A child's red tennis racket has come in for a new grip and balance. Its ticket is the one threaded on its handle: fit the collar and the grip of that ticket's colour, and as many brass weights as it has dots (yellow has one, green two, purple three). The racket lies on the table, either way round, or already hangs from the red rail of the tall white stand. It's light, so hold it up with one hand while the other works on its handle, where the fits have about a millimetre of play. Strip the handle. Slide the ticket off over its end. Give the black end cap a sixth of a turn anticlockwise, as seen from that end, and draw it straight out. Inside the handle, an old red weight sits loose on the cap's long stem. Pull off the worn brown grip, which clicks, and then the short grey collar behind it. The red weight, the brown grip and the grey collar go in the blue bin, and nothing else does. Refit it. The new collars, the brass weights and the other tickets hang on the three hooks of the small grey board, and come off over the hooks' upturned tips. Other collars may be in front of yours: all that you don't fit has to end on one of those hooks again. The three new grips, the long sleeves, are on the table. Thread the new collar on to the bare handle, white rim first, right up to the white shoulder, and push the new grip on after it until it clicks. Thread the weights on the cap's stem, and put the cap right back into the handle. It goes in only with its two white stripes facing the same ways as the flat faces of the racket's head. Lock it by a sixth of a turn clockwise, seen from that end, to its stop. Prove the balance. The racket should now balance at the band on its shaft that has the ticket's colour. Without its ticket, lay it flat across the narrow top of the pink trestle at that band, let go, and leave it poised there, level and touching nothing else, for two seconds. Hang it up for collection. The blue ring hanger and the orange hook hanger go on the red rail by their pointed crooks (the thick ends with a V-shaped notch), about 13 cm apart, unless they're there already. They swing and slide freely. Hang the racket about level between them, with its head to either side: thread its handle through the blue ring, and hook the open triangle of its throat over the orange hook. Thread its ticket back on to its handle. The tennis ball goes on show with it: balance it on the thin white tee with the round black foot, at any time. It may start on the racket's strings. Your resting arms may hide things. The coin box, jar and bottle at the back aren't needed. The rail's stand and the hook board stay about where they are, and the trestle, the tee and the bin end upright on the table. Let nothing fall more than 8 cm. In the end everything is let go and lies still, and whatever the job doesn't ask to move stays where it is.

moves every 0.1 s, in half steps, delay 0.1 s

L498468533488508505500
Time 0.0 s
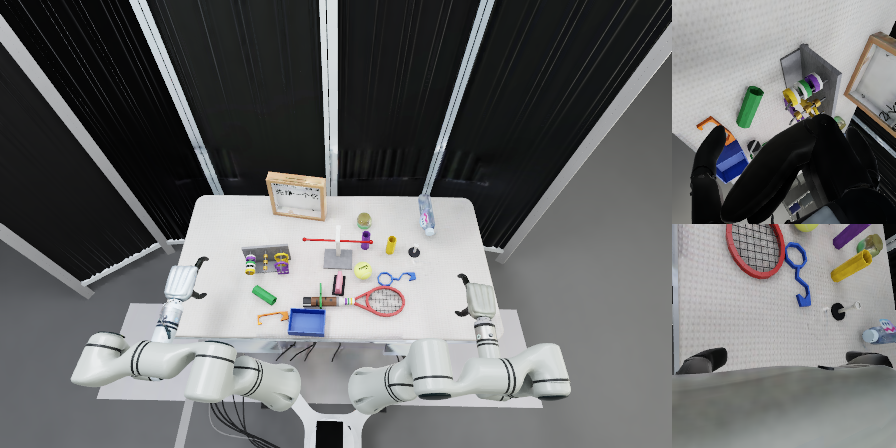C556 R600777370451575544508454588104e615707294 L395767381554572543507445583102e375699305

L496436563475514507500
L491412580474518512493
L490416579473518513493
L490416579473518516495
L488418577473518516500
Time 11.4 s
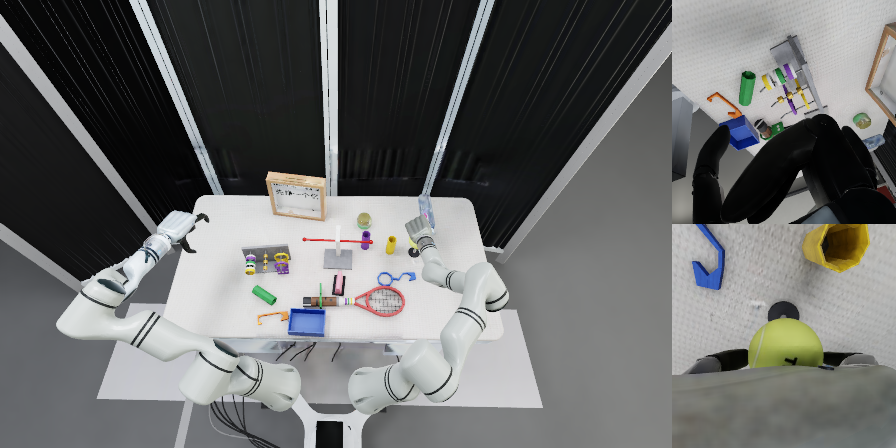C556 R577789431508600504466499594073e593703342 L393743405551586507529476593095e387664317

R500500500500500500506
R502500501
hold
hold
hold
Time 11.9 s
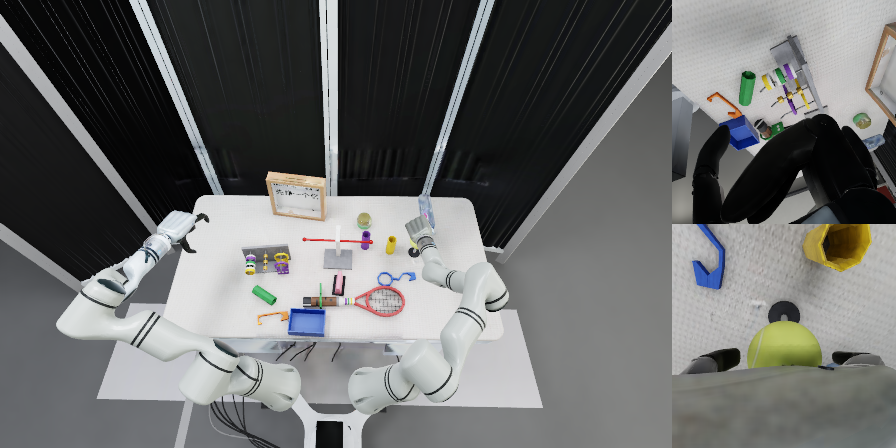C556 R577790431508600504466499594083e593702342 L393743405551586507529476593095e387664317

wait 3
R488474495
R477450490
R473440485500502503500
R477446472499504507500
R481470452498508514500
R487488438497510519500
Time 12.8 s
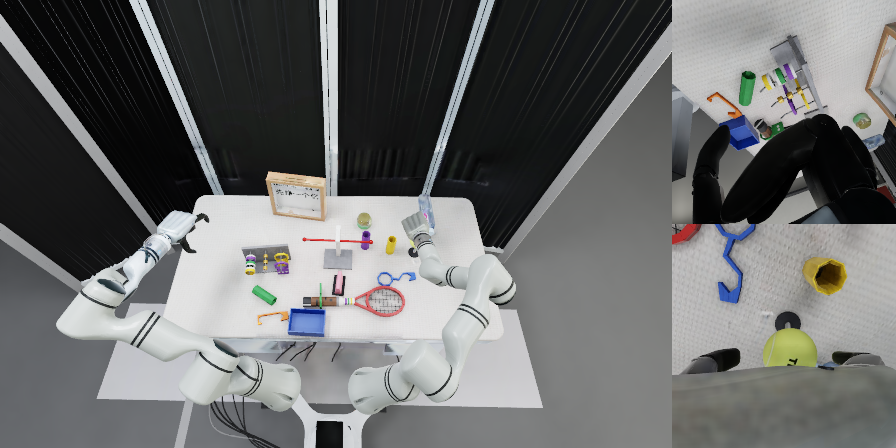C556 R571778426504600503467498594083e593692341 L393743405551586507529476593095e387664317

R493498438494510519500
R497504439494512522500
R497510434495514527500
R501510453496510517500
R506524468496510517500
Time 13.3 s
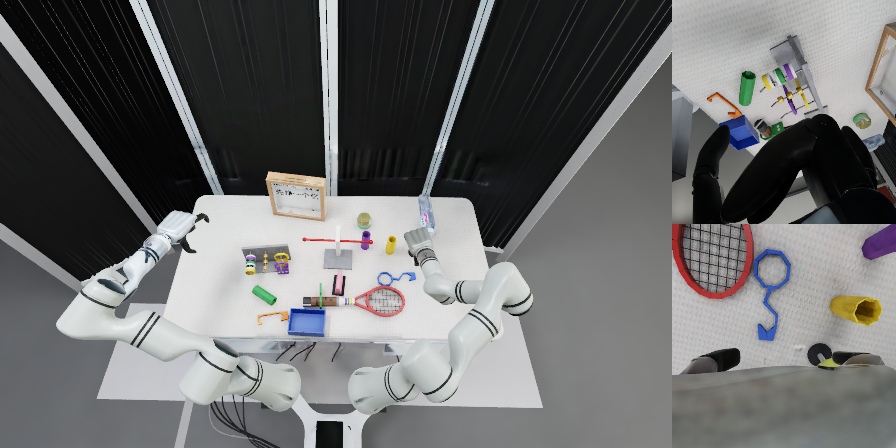C556 R568779409484599499477497597083e600690333 L393743405551586507529476593095e387664317

R506540468495512527500
R515564471492512530496
R519566487493510526500
R514546493495504514500
R510538495495502512484
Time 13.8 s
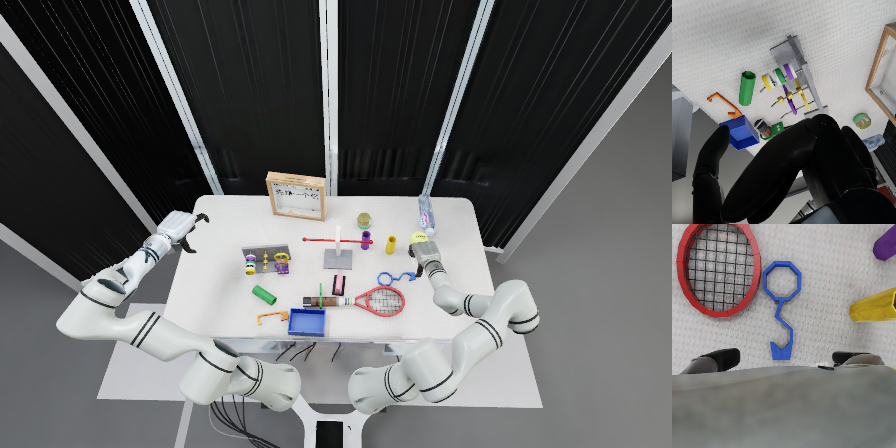C556 R571791405462592497487498599083e606700327 L393743405551586507529476593095e387664317

R508536499497504513484
R511538496498504511495
R504522498499502507500
R504518498498502506482
R504518501498502506482
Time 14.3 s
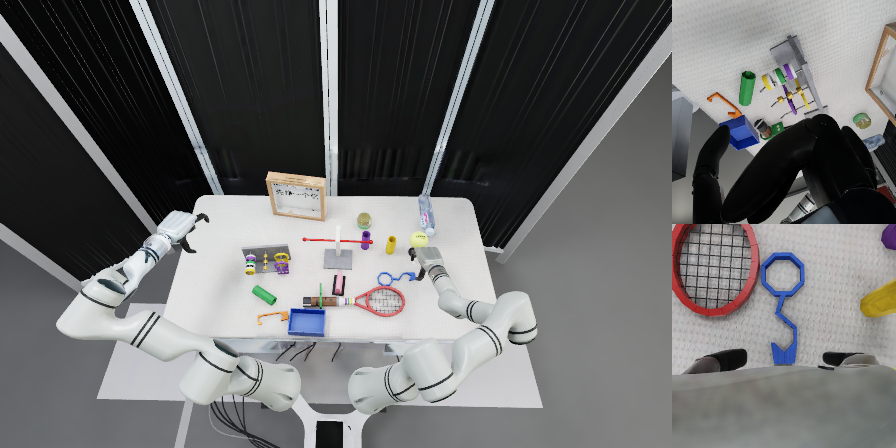C556 R572798405453588496490499599063e607707324 L393743405551586507529476593095e387664317

R507520498498502506495
R504516498498502506500
R504516498499502504500
R504516498499502504500
R504516498499502504500
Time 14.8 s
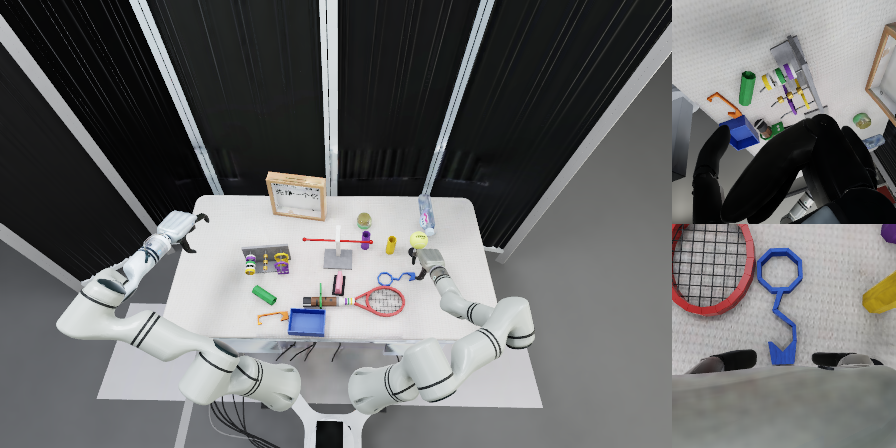C556 R573802405449586496492500600050e607712322 L393743405551586507529476593095e387664317

R504512498
R501506498
hold
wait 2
R497514497
R494526498
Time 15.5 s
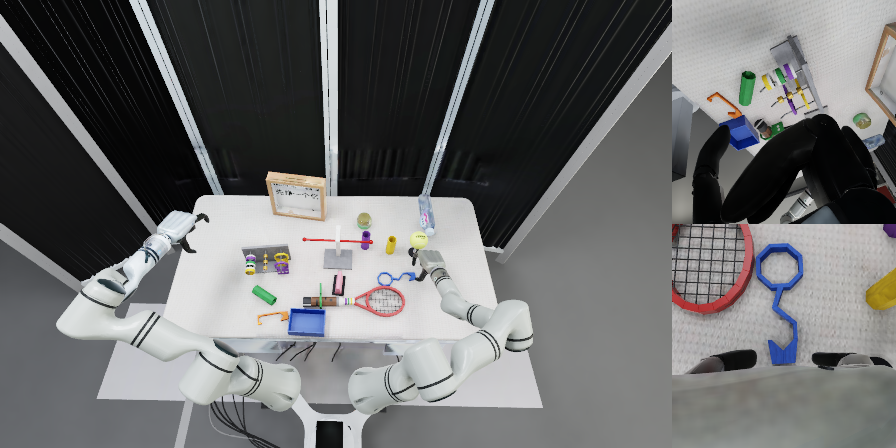C556 R574804405448585496492500600050e607714321 L393743405551586507529476593094e387664317

R494526498
R497522497
R498514499
R497512497
R498512499
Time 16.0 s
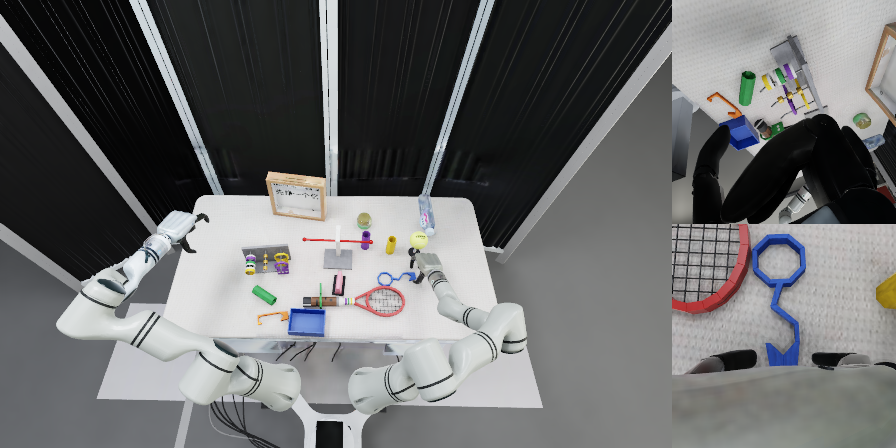C556 R573809405447585496492500600050e606719321 L393743405551586507529476593094e387664317

R497516497
R498516499
R497514497
R500508497499500502460
R500504497499500502460
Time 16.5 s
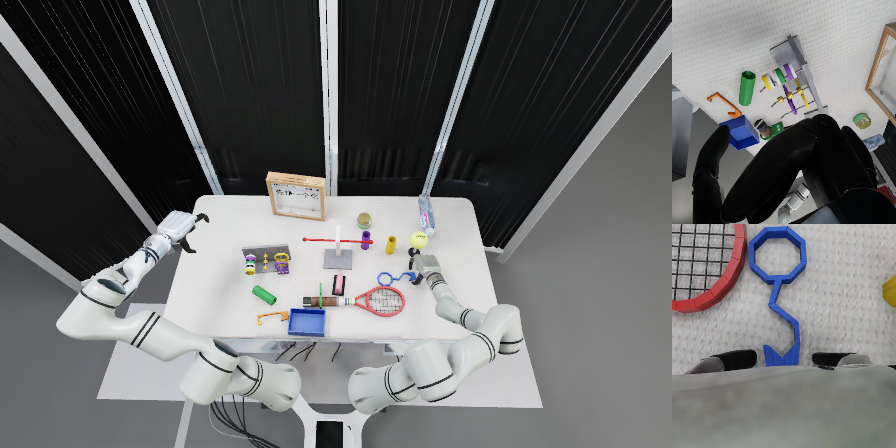C556 R572812405447585496492500600039e605721321 L393743405551586507529476593094e387664317

R501502498500500500476
R501502498500500500476
R501502498500500500476
hold
hold
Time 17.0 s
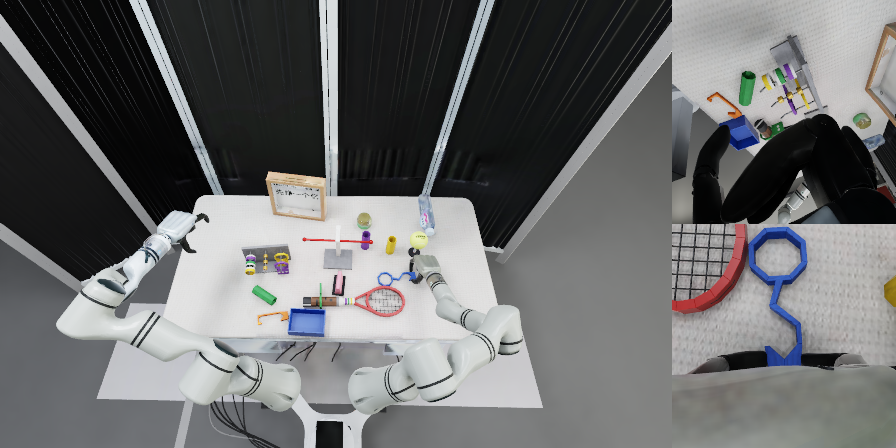C556 R572812405447585496492500600029e605721322 L393743405551586507529476593094e387664317

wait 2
R498468506500500497490
R495438512500500494490
R491420508504502483490
R491422495506502468490
R488428489503502466490
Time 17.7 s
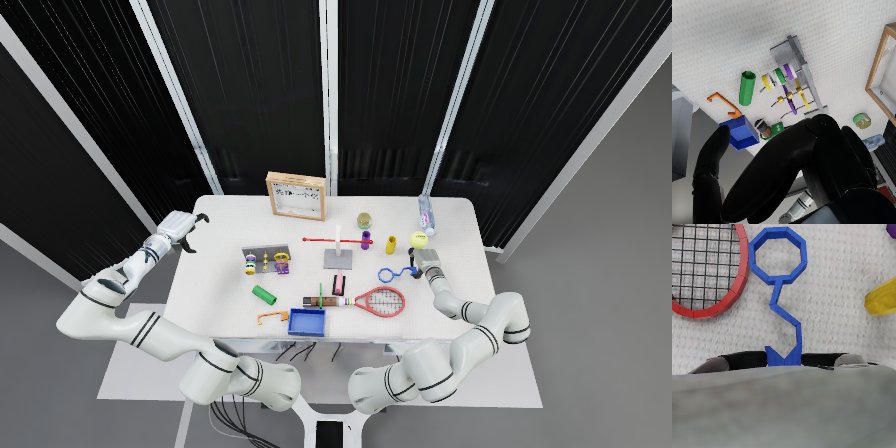C556 R571801405457590497492500600029e605710327 L393743405551586507529476593094e387664317

R491428495505502464490
R480430504505502464490
R473432513505502464490
R458434527503500466490
R451436534503500466490
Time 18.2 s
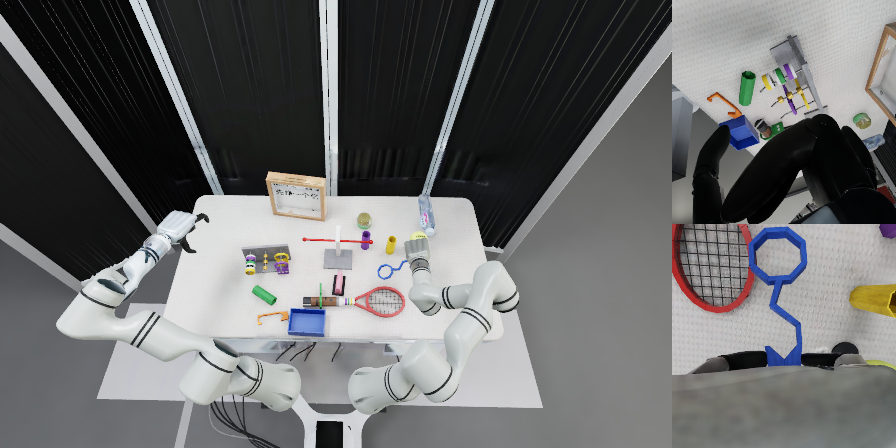C556 R567784405490599499492500600029e594696340 L393743405551586507529476593094e387664317

R438438544503498466490
R437440551503498466490
R433442550503500466490
R431446546503500466490
R430454537502498464490
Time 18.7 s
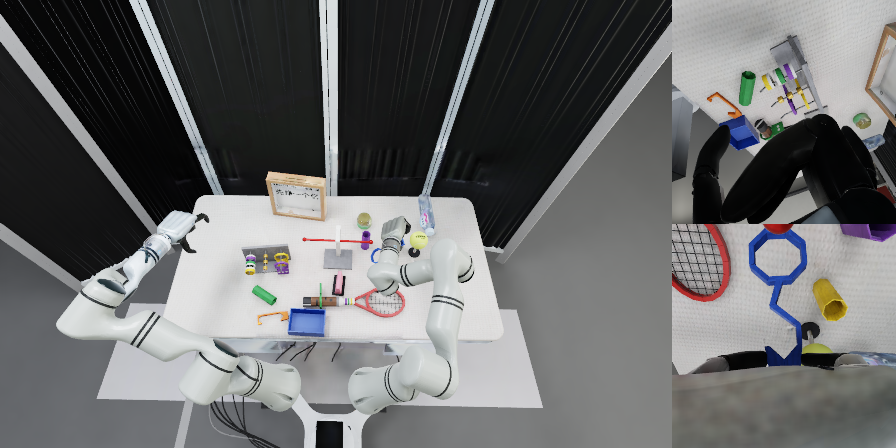C556 R553769417524597501492500600029e569691354 L393743405551586507529476593094e387664317

R435460528502498464490
R436468518503500466490
R441472512503500466490
R444478504502498464490
R448480499503498466490
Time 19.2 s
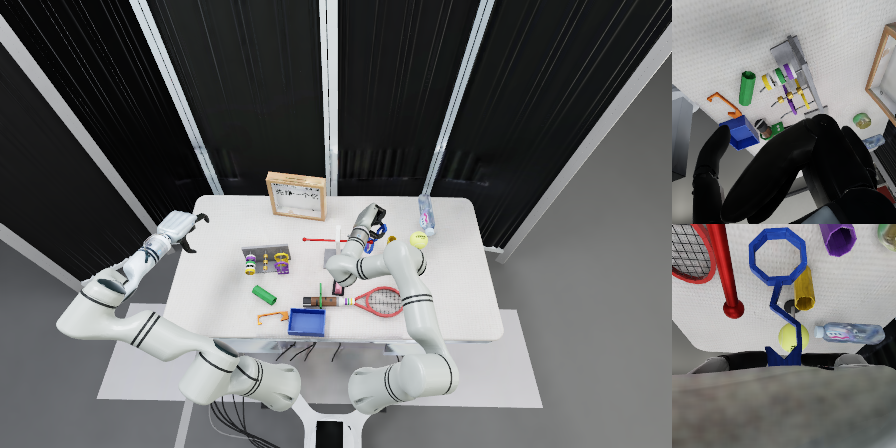C556 R539760423555584503492501600029e543694356 L393743405551586507529476593094e387664317

R466490497501500480490
R471492496502500483490
R473488498503500479490
R466492497501498480490
R477494496502500486490
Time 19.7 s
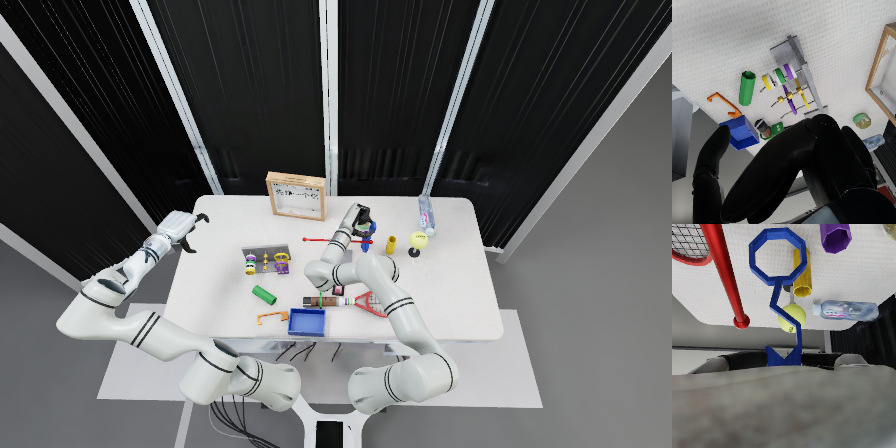C556 R530757423571570504492502600029e528700353 L393743405551586507529476593094e387664317

R483500496501500490490
R487506494499498492490
R488508492501498493490
R488508492501500493490
R487506494502500491490
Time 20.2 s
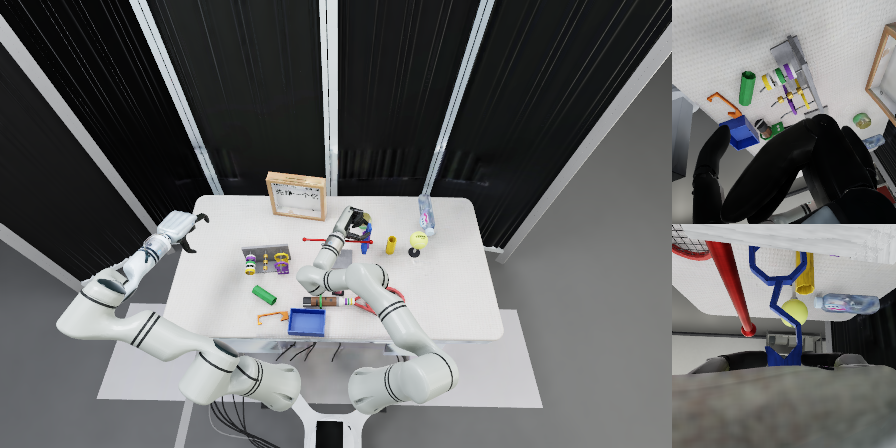C556 R527758422577564504492502600029e522705350 L393743405551586507529476593094e387664317

R488506495501498493490
R493502496
R497496500
R497496500
R497496500
R497496500
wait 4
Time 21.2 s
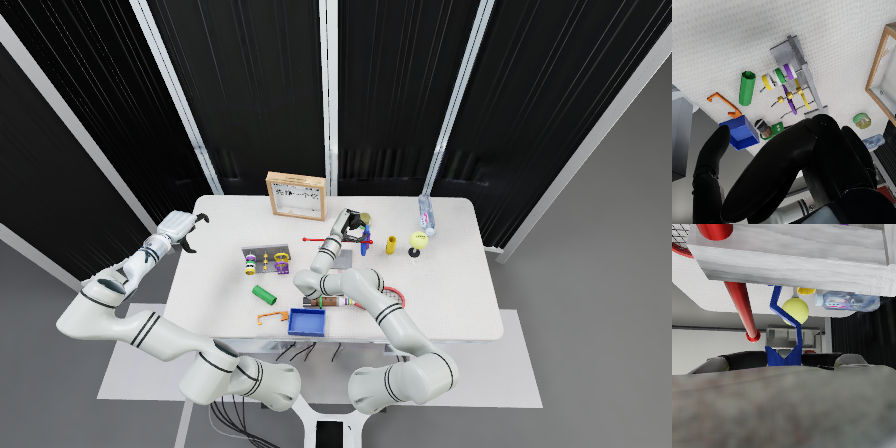C556 R526759421579561505492502600029e520708349 L393743405551586507529476593094e387664317

hold
R499500483502502501490
R499500470503502503490
R498502472
R500504479
R500508482
R499510483
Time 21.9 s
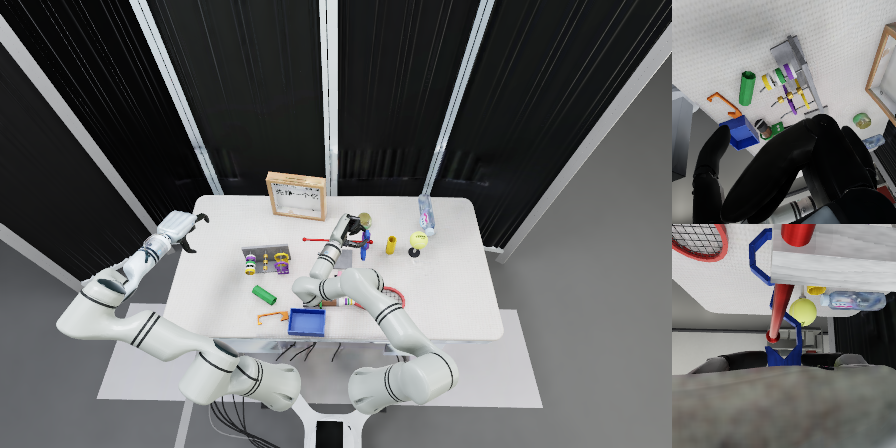C556 R526759415579561506493500600029e519707348 L393743405551586507529476593094e387664317

R498510487
R498512493
R500516497
R500518500
R500518500
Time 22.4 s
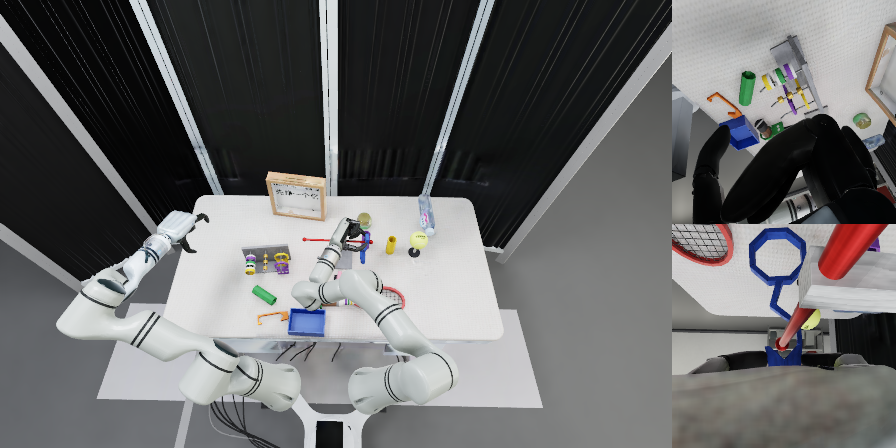C556 R525761413579561506492500600029e519709348 L393743405551586507529476593094e387664317

R501512498500500500524
R503506500500500500524
R503504500500500500519
R501504498499500502505
R501504498
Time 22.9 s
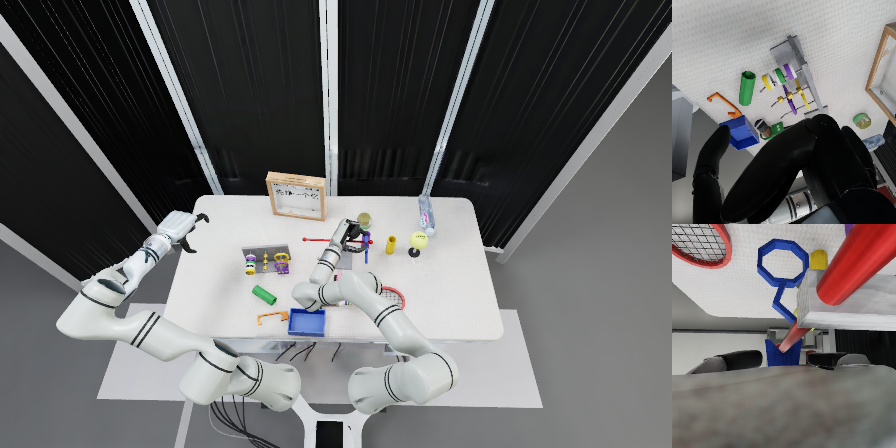C556 R525763413579561506492500600040e518710348 L393743405551586507529476593094e387664317

R503504500
hold
hold
hold
hold
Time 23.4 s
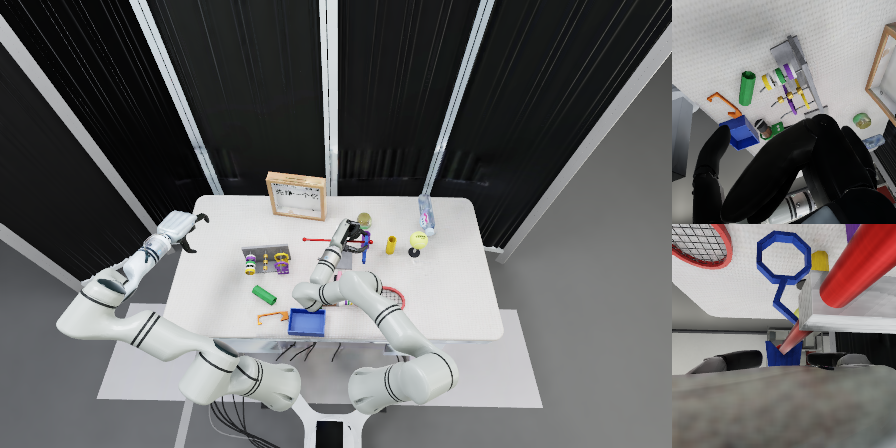C556 R525763413579561506492500600040e519710348 L393743405551586507529476593094e387664317

hold
hold
hold
hold
hold
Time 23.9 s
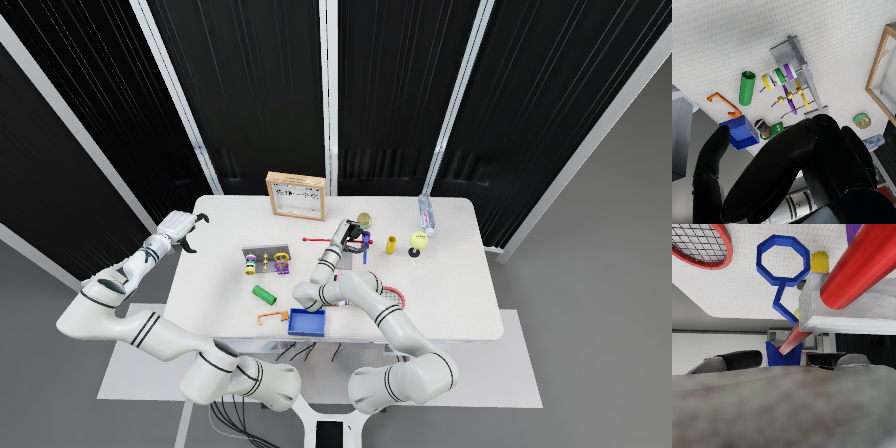C556 R525763413579561506492500600040e519710348 L393743405551586507529476593094e387664317

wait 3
R487484499 L513522485497496500494
R476470497 L526544470496492499494
R466460499 L534554464491488495500
R479474500 L523536477494490495500
R491482495501500511500 L523536477495492496495
R499482489499500520500 L526546470494488498495
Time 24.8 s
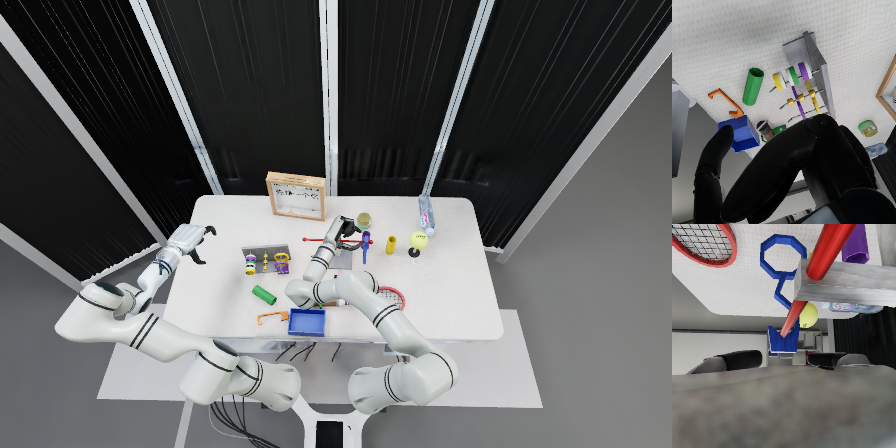C556 R520758413578563506492501600040e517706347 L399752399550586507523479595087e386665316

R504474490499500523500 L536556462491488495500
R505484494498502514500 L523534477494492495500
R508486494498502514500 L523534477497490495494
R508488488497500521500 L525546471496488499494
R512482489497500524500 L537558461491488495500
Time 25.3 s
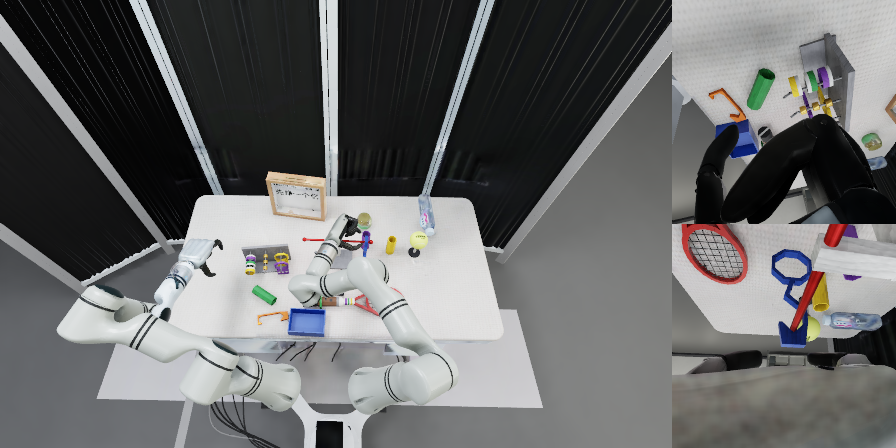C556 R520754410565576505491501600040e523697351 L405763392550586508514483598079e384670317

R508488494498500514500 L523534477495492496500
R508488494498500514500 L523534477494490495495
R506490490497498521500 L525546471494488498495
R511484491497500524500 L536558459492488493500
R508488494498500514500 L522536474495492496500
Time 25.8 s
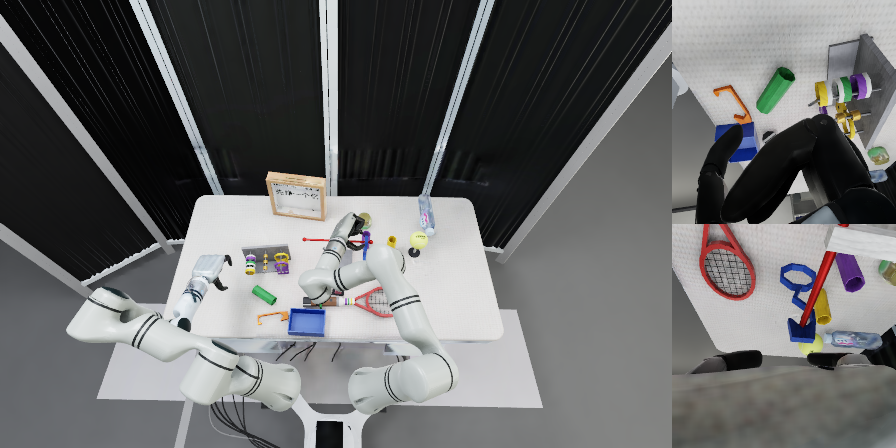C556 R522752408550587503490502599040e533690354 L411775384551586508506488599073e381680320

R508492494498500514500 L524536476495492496494
R506494490497500521500 L528546471496488499494
R509490489497502524500 L536558459493486496500
R507494492498500514500 L524536476495492496500
R505500491498500514500 L524536476495492496495
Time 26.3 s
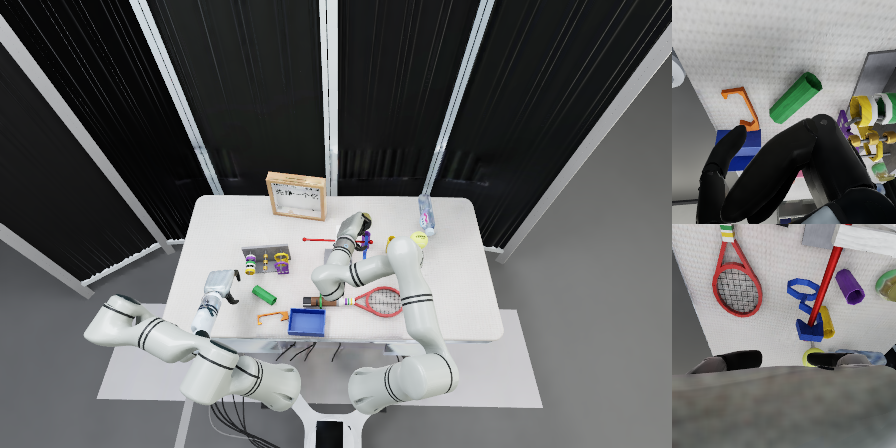C556 R523750405534594501490502599041e543685355 L418786377551585508497492600066e380696323

R502504489497500521500 L525546471494490498495
R505502488499500523500 L534558461491488495500
R504500493499500513500 L521536476496492499500
R502506491498500514500 L521536476496490499494
R499514486497500521500 L525546471496488499494
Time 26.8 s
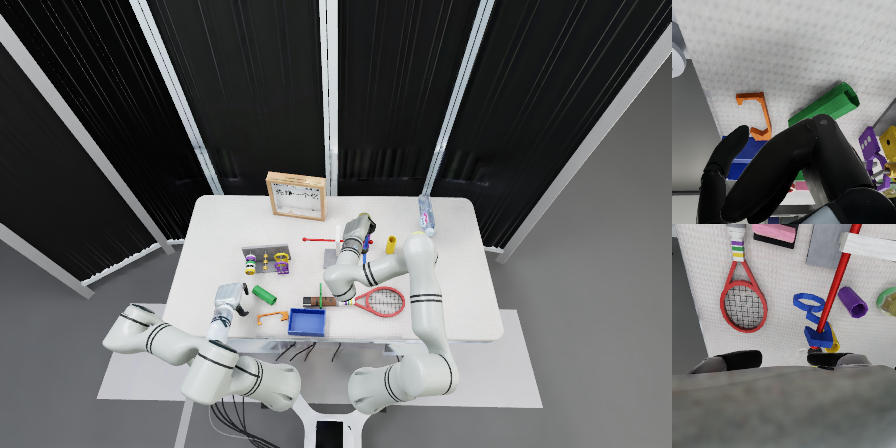C556 R524751402518598500489502599041e552684355 L424796371552585508489497599060e382712323

R503518484497500524500 L536558462493488496500
R502510491498500514500 L521536476496492499500
R499526486499502520500 L509514489
R491550476498502533500
R494566471498502530500
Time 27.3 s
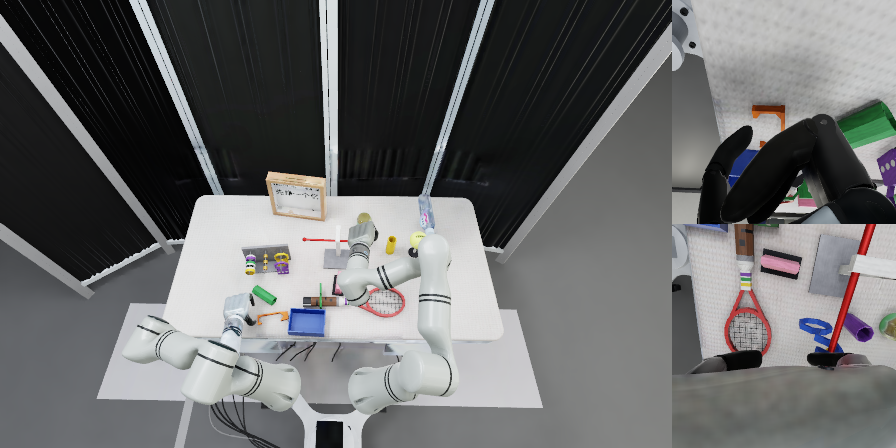C556 R522757398496600498490501599041e560688355 L429804365552585509483500598055e385724321

R493566475499502526500
R491564476499502523500
R491566476497502521500
R489568477499502523500
R487568475499502523500
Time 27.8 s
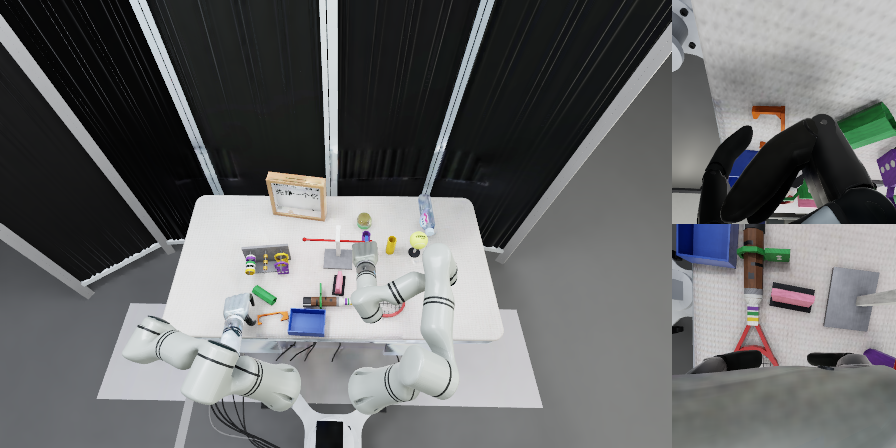C556 R519773392471596498493500600041e567702355 L429804365552585509483500598055e385724321

R493542483499500513500
R493542483499500513500
R489556482500502521500
R491568474497502521500
R495542485499500513500
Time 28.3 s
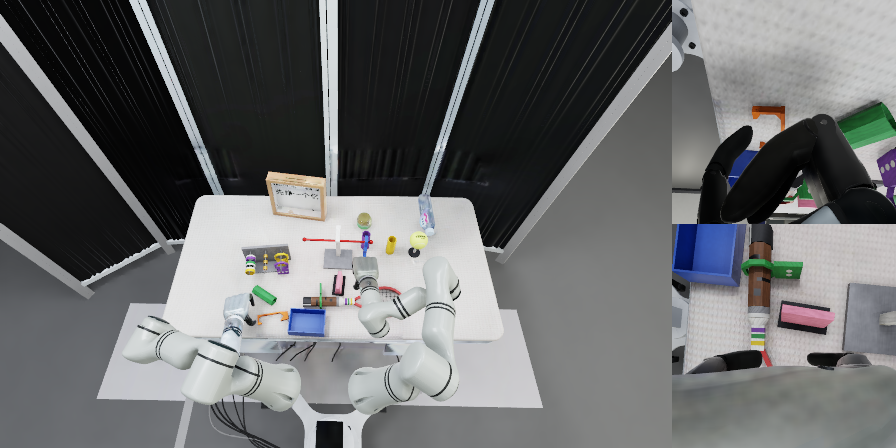C556 R516787387454589498495500600041e571716352 L429804365552585509483500598055e385724321

R495534488499500510500
R494532489499502513500
R496536486499500510500
R495526490499500507500
R497522492499500507500
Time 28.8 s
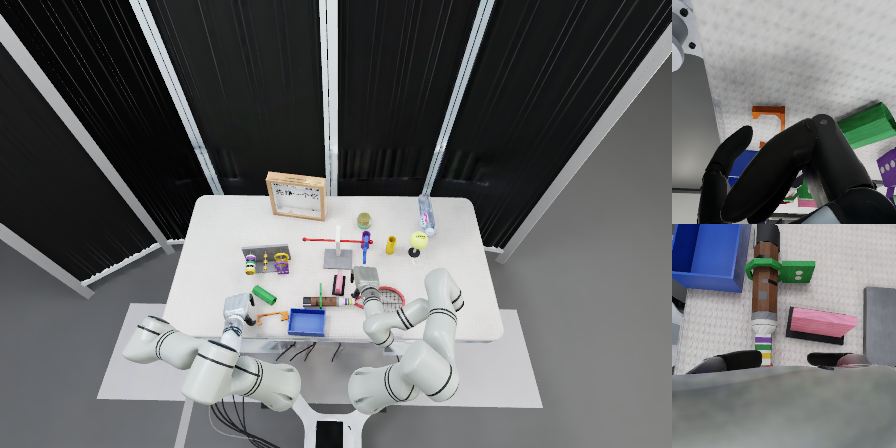C556 R515796384444583498496500600041e574724348 L429804365552585509483500598055e385724321

R497516495
R500516494500500503500
R497514495500500506500
R500516494
R500516494499500504500
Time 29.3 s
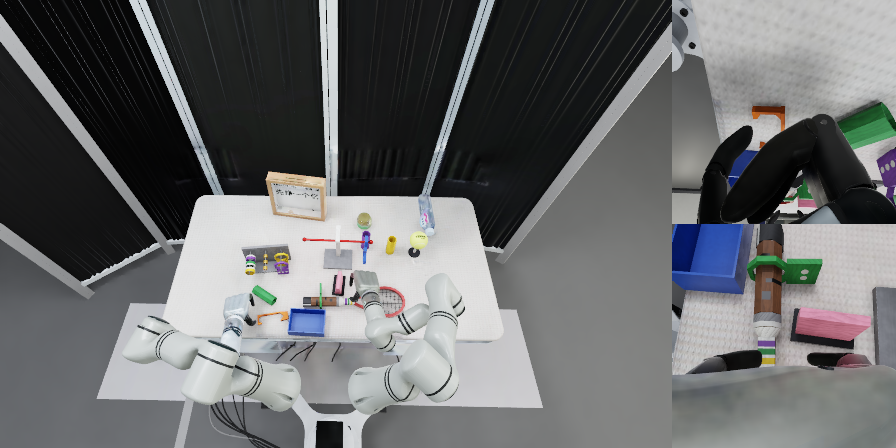C556 R514800383440580498496500600041e575728346 L429804365552585509483500598055e385724321

R498508496
R501504498
hold
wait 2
L506510490500500500495
L513518482500502500495
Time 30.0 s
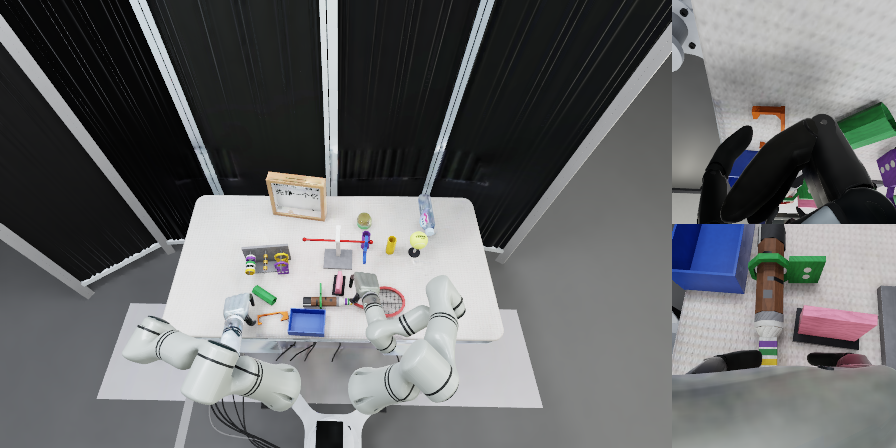C556 R514802382438579498496500600041e575729346 L429805365552585509482500598054e386725321

L516520479
L512514486
L510514495
L508514499
L510512501
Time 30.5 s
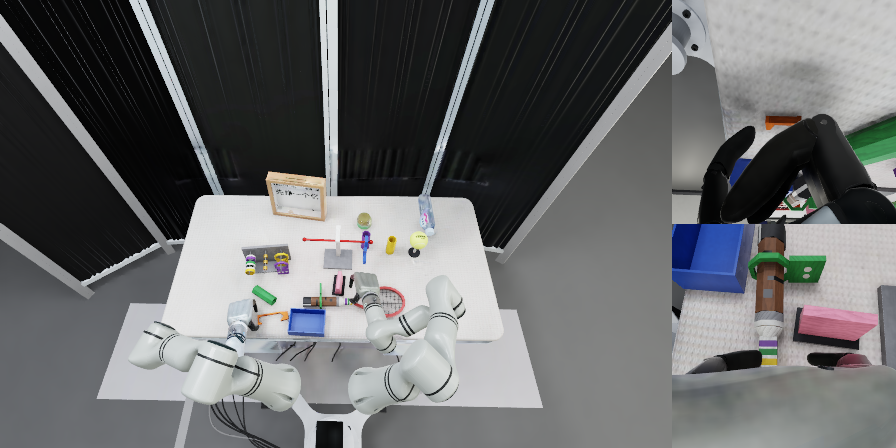C556 R514802382439579498496500600041e575729346 L431809362551585509483500599050e388730319

L508508499
L507508501
L507510501
L510512501
L507508501498500499460
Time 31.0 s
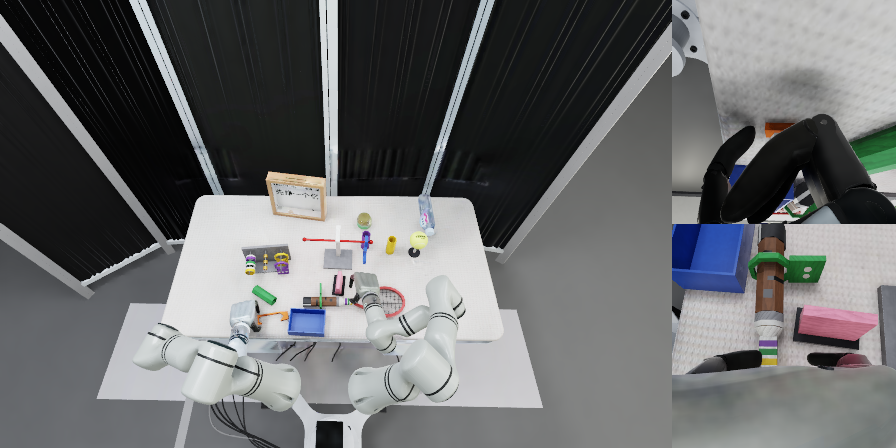C556 R514802382439579498496500600041e575729346 L432812362551585509483500599050e389732319

L504502501498500499460
L504500501500500497473
L503500500501500498473
L503500500500500500473
hold
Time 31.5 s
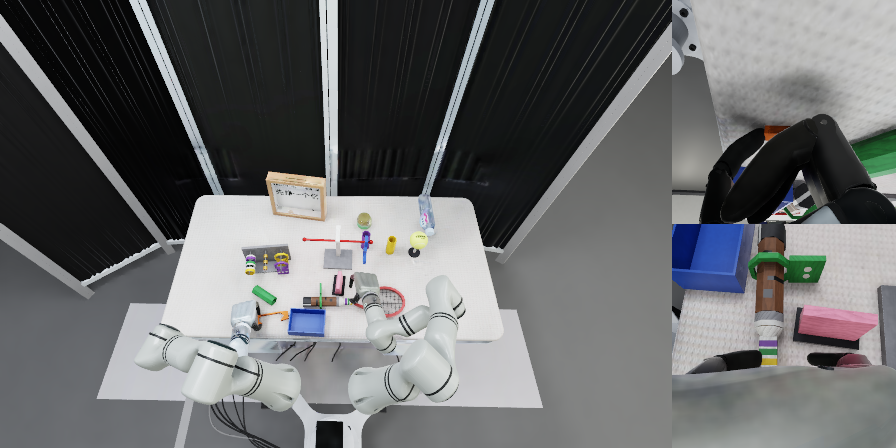C556 R514802382439579498496500600041e575729346 L433812362552585509483500599032e390733319

hold
hold
hold
L492480506
L482460511500500497490
L477448530502500491490
